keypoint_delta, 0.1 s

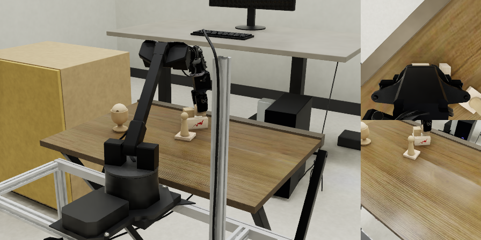R 57 398 1243, 14 99 3, 23 0 -97, 27. Camera 449, 0 33 94, 100 0 0

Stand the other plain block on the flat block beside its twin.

R493508500506500491502500511
